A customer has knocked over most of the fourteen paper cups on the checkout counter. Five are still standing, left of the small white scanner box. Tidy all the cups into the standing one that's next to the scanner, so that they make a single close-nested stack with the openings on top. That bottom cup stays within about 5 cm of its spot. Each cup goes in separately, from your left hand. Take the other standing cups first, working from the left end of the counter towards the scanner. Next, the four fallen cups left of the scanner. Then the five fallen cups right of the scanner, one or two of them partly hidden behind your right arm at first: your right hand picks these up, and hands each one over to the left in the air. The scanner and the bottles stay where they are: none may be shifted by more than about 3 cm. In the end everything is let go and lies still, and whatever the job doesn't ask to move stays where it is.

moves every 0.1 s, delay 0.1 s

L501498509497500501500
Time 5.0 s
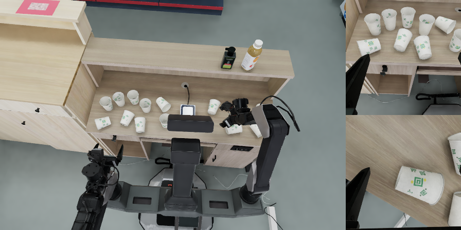C563 R582763379488589544581482557106 L431723326507528596600495494106

L502496518494499501500
L499499529490498502495
L494502535489497503495
L494504526491498502500
L494507525492499502500
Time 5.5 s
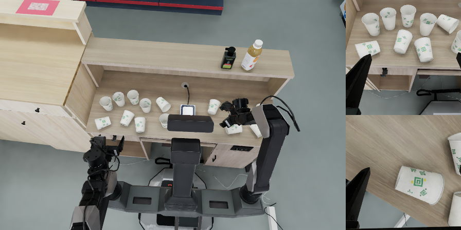C563 R582763379488589544581482557106 L431722337506538592600496495102

L492505530493501502500
L490508531492500501500
L481510530493497502494
L482511531494500502494
L478513532493499501500
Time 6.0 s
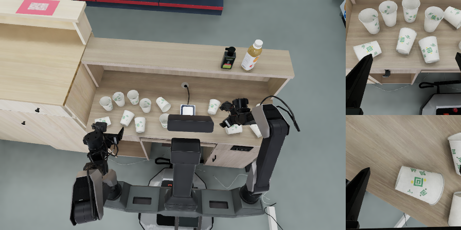C563 R582763379488589544581482557106 L428725350508548587600498492098

L484509521495498501500
L484510520497499501500
L481511523497501501500
L476517528495500501500
L483511518497499501500
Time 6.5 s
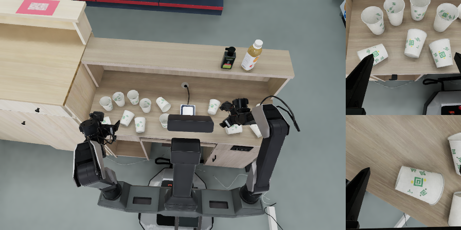C563 R582763379488589544581482557106 L421731362508555583600498491096

L484512518498500500494
L481514522498501501494
L475520526497500501500
L484513516
L484513516498500500500
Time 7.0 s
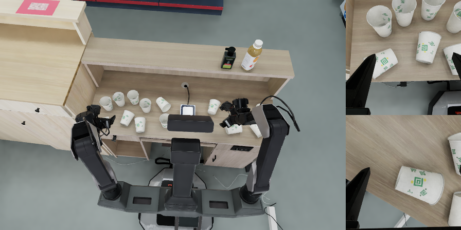C563 R582763379488589544581482557106 L414739372509559581600498490090

L481515521498501501500
L476522525497501501500
L484516516
L485515515
L483517520499501501500
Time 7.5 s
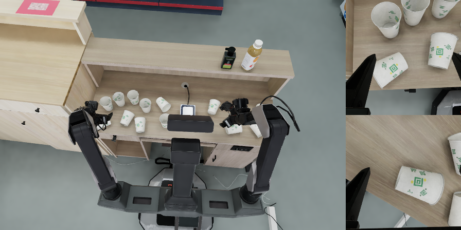C563 R582763379488589544581482557106 L407746381511561578599497489090

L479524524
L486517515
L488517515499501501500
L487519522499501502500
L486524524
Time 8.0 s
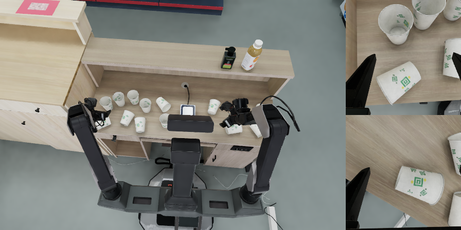C563 R582763379488589544581482557106 L401754390511562577599498487090

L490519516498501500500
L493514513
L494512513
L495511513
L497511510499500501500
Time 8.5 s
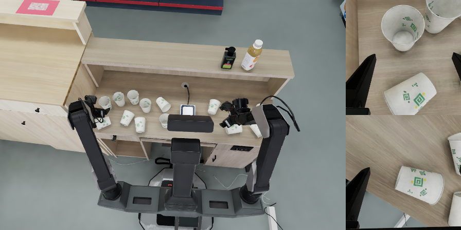C563 R582763379488589544581482557106 L397763398512564576599498486090

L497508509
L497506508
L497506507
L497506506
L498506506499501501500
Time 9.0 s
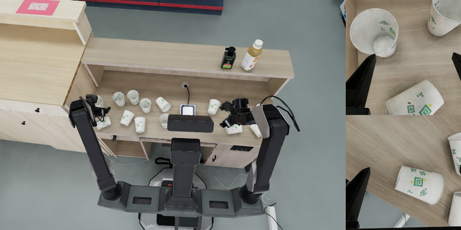C563 R582763379488589544581482557106 L396766401512564576599498485090

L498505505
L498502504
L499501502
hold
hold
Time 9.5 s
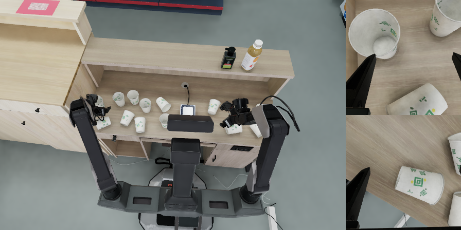C563 R582763379488589544581482557106 L396768403512565575599499485090

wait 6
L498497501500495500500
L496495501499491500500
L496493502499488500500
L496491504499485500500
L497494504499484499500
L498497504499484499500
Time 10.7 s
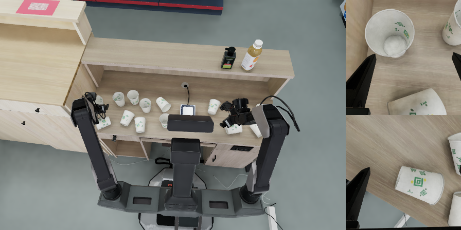C563 R582763379488589544581482557106 L392766404496566575600499506090

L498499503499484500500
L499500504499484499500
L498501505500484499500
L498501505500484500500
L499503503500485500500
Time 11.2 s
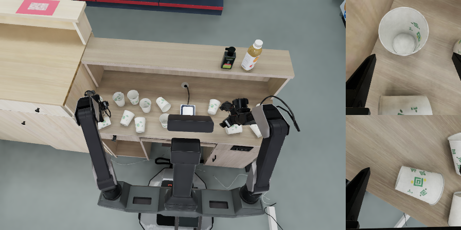C563 R582763379488589544581482557106 L390766406474568569593499536090

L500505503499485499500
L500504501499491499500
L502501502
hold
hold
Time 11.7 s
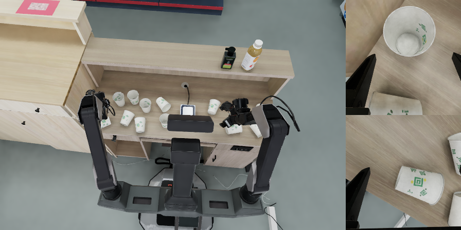C563 R582763379488589544581482557106 L390768406463569563586500551090

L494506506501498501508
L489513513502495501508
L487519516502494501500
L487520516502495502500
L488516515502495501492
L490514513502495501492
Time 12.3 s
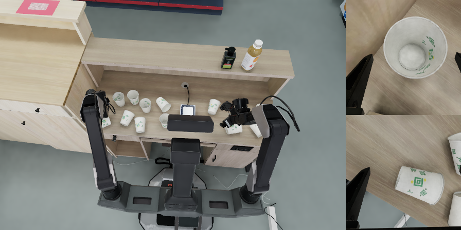C563 R582763379488589544581482557106 L385774413457566561582500557096

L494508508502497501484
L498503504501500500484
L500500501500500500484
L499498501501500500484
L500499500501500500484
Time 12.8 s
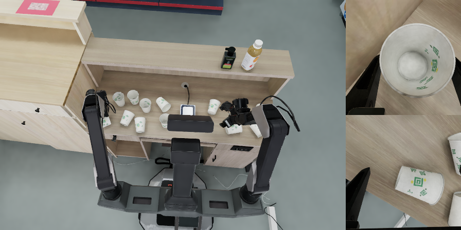C563 R582763379488589544581482557106 L383778415454565561580500560070

L500499500500500500484
L500499500500500500484
L500500500500500500492
L500500500500500500492
L501488500500502500492
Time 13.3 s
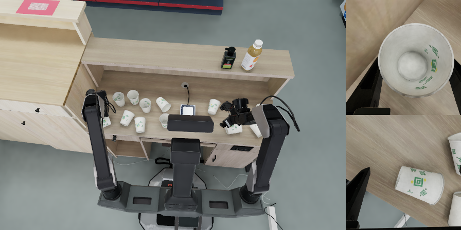C563 R582763379488589544581482557106 L383777415454565561580500560067

L501476500500503500490
L516467494500506500490
L531465489500509500490
L539475485499509500490
L538482486499508500490
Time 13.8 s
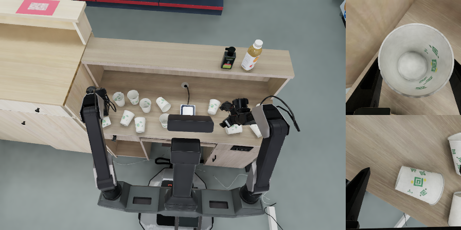C563 R582763379488589544581482557106 L390766413459565564585501553067

L535485486499506500490
L522491490500504500490
L523492490500504499490
L528490488500505499490
L535488485500506500490
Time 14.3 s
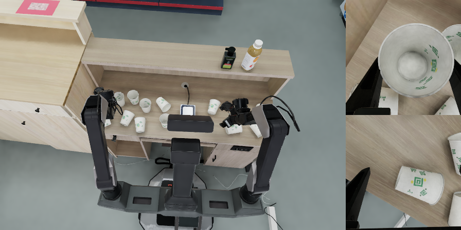C563 R582763379488589544581482557106 L404761407465566566589502545067

L524491491500504500490
L524493490500504500490
L528492488500504500490
L536493485500506499490
L524492491501504499490
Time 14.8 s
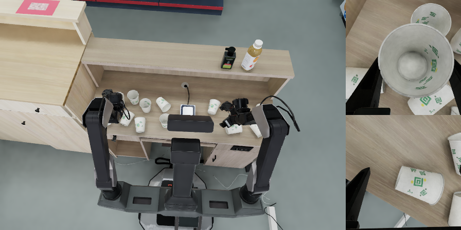C563 R582763379488589544581482557106 L417757401470566569592502538067

L524495490501504499490
L529496487500505500490
L537496485500507499490
L525496490501505499490
L524497490501504499490
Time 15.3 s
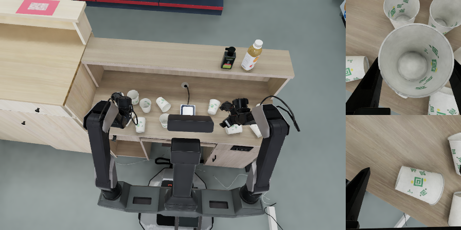C563 R582763379488589544581482557106 L431755395477566571595501530067

L529499487500505500490
L537499485500507499490
L524499490501505499490
L524500489501505499490
L529501486501505500490
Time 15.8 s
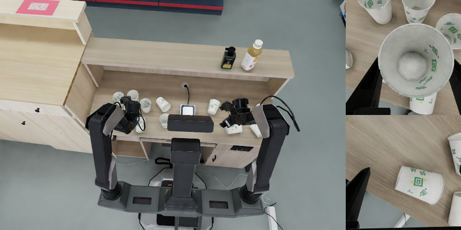C563 R582763379488589544581482557106 L444754390483566573597500522067

L534502485500507499490
L524502489500505499490
L518502491500504500490
L517504491500503500490
L517504492500503499490
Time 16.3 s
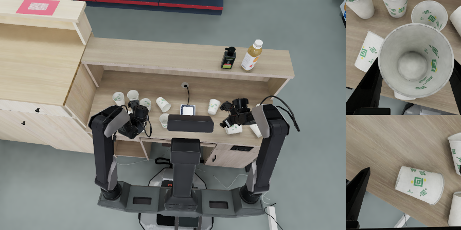C563 R582763379488589544581482557106 L455754385489565575599500515067

L514504493499503499490
L510502494
L508502495500502500490
L507502495
L506503495
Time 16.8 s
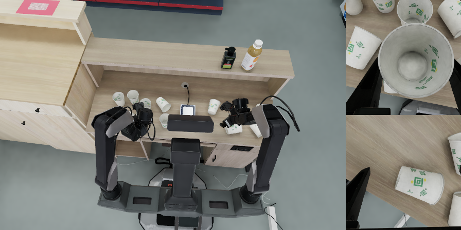C563 R582763379488589544581482557106 L461755382492565576599499511067

L507502495500502500490
L506502496
L503501497
L501501498
hold
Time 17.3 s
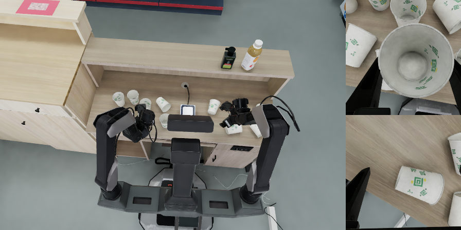C563 R582763379488589544581482557106 L464755381494565576600499509067

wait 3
L512497502
L526493506501501500490
L538491509502503500490
L540491509502503499490
L537493508
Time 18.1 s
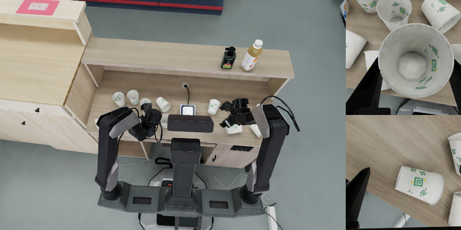C563 R582763379488589544581482557106 L473754381494564576600500508067

L537495508501504500490
L539497508500507500490
L527499505500506500490
L517498504500507500490
L514499503500509500490
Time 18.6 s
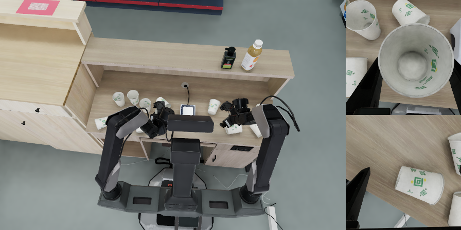C563 R582763379488589544581482557106 L488753383500564577600501500067

L511501503500507500490
L508504503500503500490
L504511502500500500490
L503516501500497500490
L501521500499496500490
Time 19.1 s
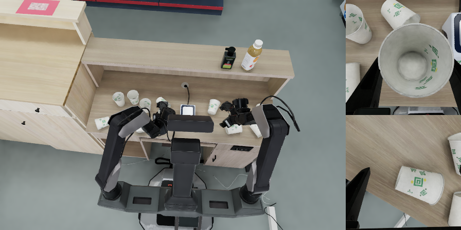C563 R582763379488589544581482557106 L492755384504564577600501494067

L501522500499496500490
L500520502500495500490
L500519502501494500490
L500519502501495500490
L501518501500496500490
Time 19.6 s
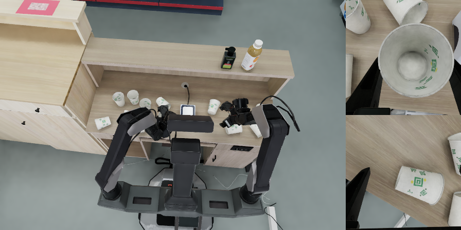C563 R582763379488589544581482557106 L491765384497564576600502502067

L501511501500497500524
L501503502500499499524
L501499502500500499517
L501497502
L501498502
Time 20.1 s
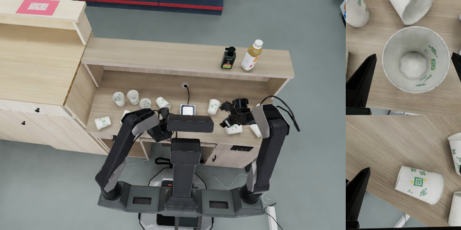C563 R582763379488589544581482557106 L491770383494565576600503505089

L501498502
L501498502
L502488491
L503477480
L493473486500506498500
L481478497498511496500
L465486508498507497500
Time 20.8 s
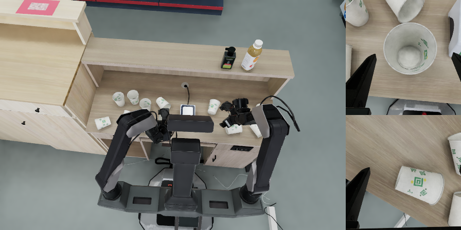C563 R582763379488589544581482557106 L492762379501566575600500498090

L459491513499504498500
L459495514499503499500
L471498509
L472498509500500500500
L469498510500503499500
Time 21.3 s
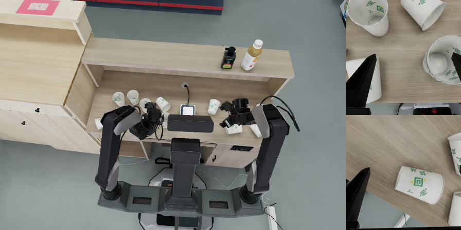C563 R582763379488589544581482557106 L477759384509567573599497490090

L459498512500502499500
L471498508
L471499507500500500500
L468499508500503500500
L457499510500501500500
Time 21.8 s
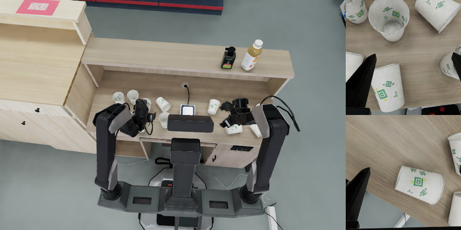C563 R582763379488589544581482557106 L464759388515568572599496484090

L470499507
L471499506500500500500
L469500506500503500500
L457500508501501500500
L470500505
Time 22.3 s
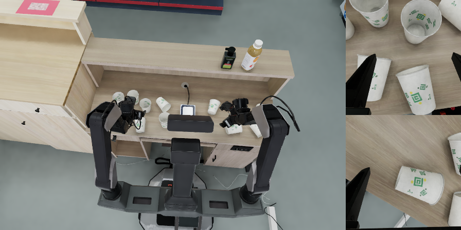C563 R582763379488589544581482557106 L449759392519567571598495479090

L470501504500500500500
L468502505501503500500
L457502507501501500500
L470502505
L470502505501500501500
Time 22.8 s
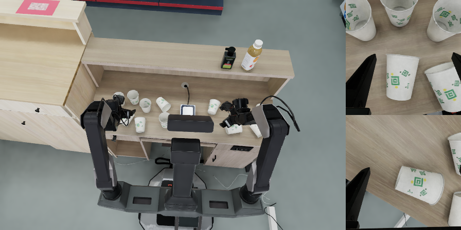C563 R582763379488589544581482557106 L435760395521567571597495476090

L468503506501503500500
L458504507501502500500
L470502505
L472504509501501501500
L471507513501504501500
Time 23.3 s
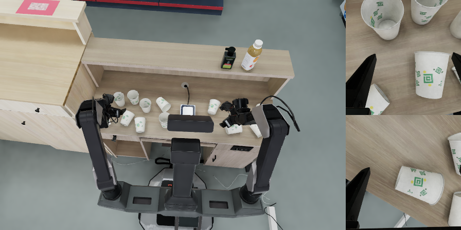C563 R582763379488589544581482557106 L422762398525566571596495471090

L465509515501503501500
L475506510
L488505513501501501500
L497505516
L500504517502502501500
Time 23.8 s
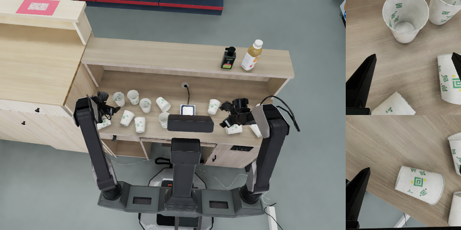C563 R582763379488589544581482557106 L412765404527565571594497467090

L502505514
L501504511500502501500
L500502510
L500502509
L501502508501501501500
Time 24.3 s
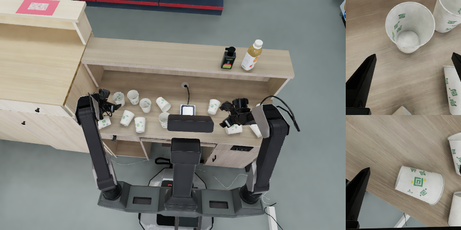C563 R582763379488589544581482557106 L413767409528565571594498465090

L501502508
L500502508
L500501505
hold
hold
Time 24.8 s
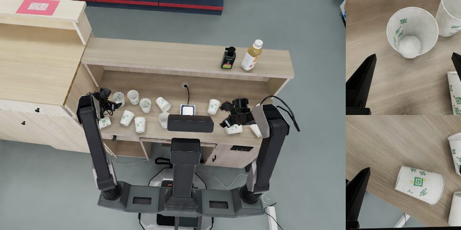C563 R582763379488589544581482557106 L413768412528564571593499464090

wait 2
L502505509
L505512517
L508518520500501500500
L508519519
L507517517
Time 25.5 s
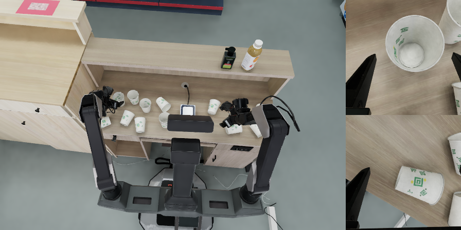C563 R582763379488589544581482557106 L415772418528564571593500463090

L506514516
L504508509500501500492
L502503503500501500492
L500500500500500500484
L500499501500500500484
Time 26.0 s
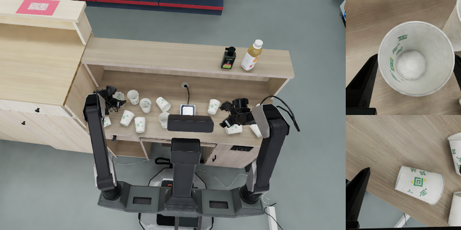C563 R582763379488589544581482557106 L417778422529565570593499463080

L500499501500500500484
L500499501500500500484
L500499500500500500484
L500499500500500500484
L500499500500500500492
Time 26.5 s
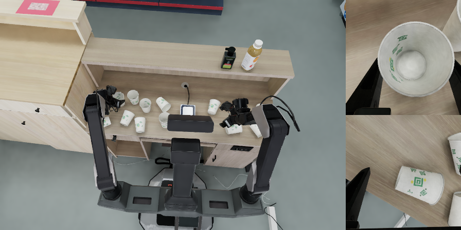C563 R582763379488589544581482557106 L417778423529565570593499463066

L500499500500500500492
L500487500500500500492
L499476500
L506462491501503501490
L513456481501505502490
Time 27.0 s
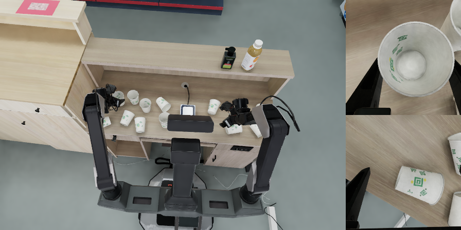C563 R582763379488589544581482557106 L418773422529566570593499463066

L526459471500506501490
L536466468499506501490
L539477473499505500490
L537483480499504500490
L534485484500504500490
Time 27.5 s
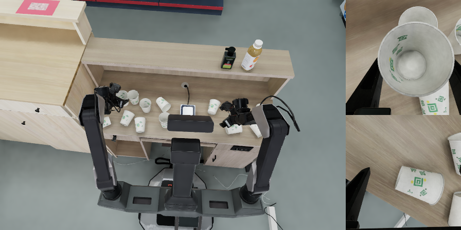C563 R582763379488589544581482557106 L430756410533566567589502455066

L523492489499503499490
L523493490500503499490
L529492490500503500490
L537490487500504499490
L525491492
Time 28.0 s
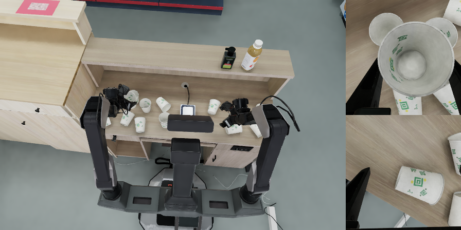C563 R582763379488589544581482557106 L444752404536567565587501451066

L524493492500503499490
L526494492
L530494490500503499490
L525494492501503499490
L514496495
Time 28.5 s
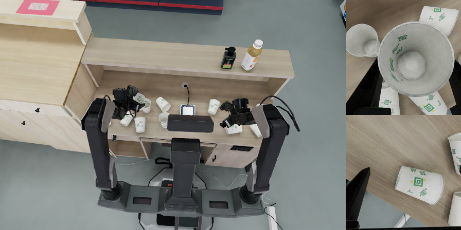C563 R582763379488589544581482557106 L456749400539567563585500447066

L512497495
L511497496500501500490
L512497496
L509498497
L508498497
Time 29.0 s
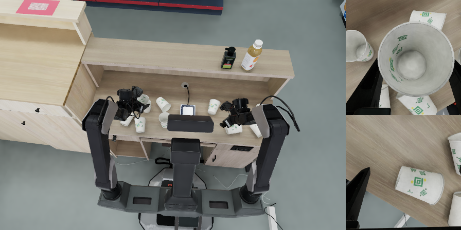C563 R582763379488589544581482557106 L462748398541566563584500446066

L508498496500501500490
L508498496
L508498496500501499490
L505499497
L502500498
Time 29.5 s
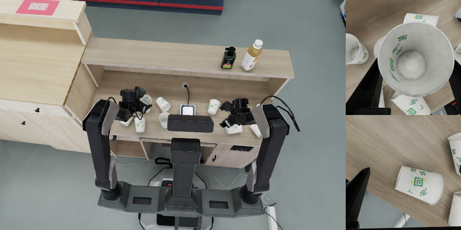C563 R582763379488589544581482557106 L465747397542566563583500445066

hold
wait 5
L513500495500502500490
L526500490500503500490
L535501485500504500490
L536501484500505499490
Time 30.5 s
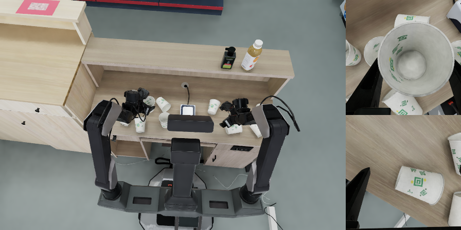C563 R582763379488589544581482557106 L472747394543566562582500443066

L533501485500505499490
L533502485500505500490
L535502484500505500490
L530503485500505499490
L520503489500508499490
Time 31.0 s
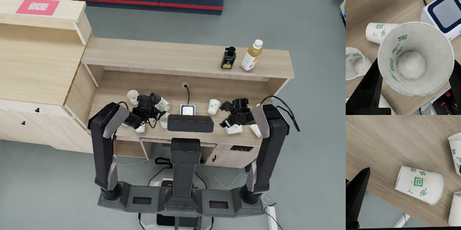C563 R582763379488589544581482557106 L488746386548565559578499437066

L513503493500509500490
L508506496500507501490
L506509497500504501490
L503515499500501500490
L501518500500499500490
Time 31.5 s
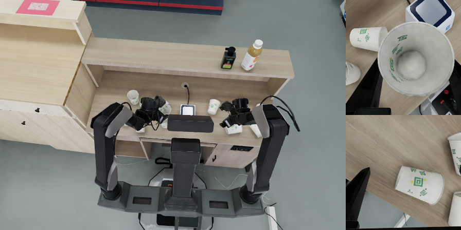C563 R582763379488589544581482557106 L493748384554564555571500430066

L500524498499498501490
L499524499499497501490
L499523499
L499523499499498500490
L499523499499497500490
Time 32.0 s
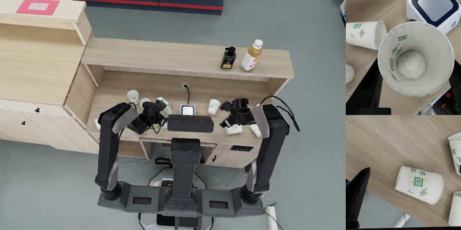C563 R582763379488589544581482557106 L493757383553563556573500432066

L498522499499497501490
L498515499499498501525
L499507500499499501525
L499502500500500501517
hold
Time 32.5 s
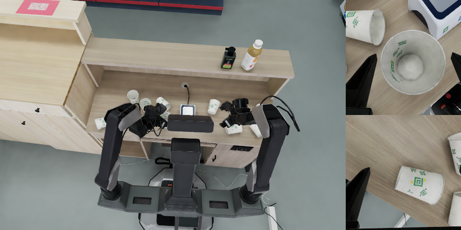C563 R582763379488589544581482557106 L493764383551564557575499434089

hold
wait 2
L493491493
L487481485
L477477486499502499500
L469480491499504498500
